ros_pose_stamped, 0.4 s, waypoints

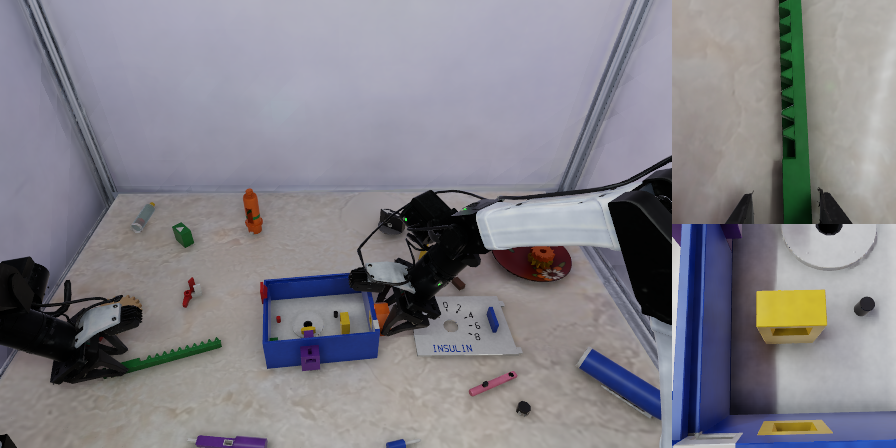R 306 -73 60, -7 56 -83, 99 10 -1, 54. L 248 372 25, 20 -54 -82, -95 -31 -3, 34. Camera -169 10 665, 77 0 -64, 0 -100 0
right_pose: {position: {x: 0.3060, y: -0.0731, z: 0.0604}, orientation: {x: -0.640, y: -0.709, z: -0.194, w: 0.222}}
right_gripper: {position: 0.0542}
left_pose: {position: {x: 0.2484, y: 0.3721, z: 0.0248}, orientation: {x: 0.770, y: -0.563, z: 0.253, w: 0.165}}
left_gripper: {position: 0.0345}

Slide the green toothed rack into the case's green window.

right_pose: {position: {x: 0.3060, y: -0.0734, z: 0.0603}, orientation: {x: -0.640, y: -0.710, z: -0.195, w: 0.221}}
right_gripper: {position: 0.0502}
left_pose: {position: {x: 0.2437, y: 0.3681, z: 0.0154}, orientation: {x: 0.775, y: -0.556, z: 0.246, w: 0.174}}
left_gripper: {position: 0.0356}
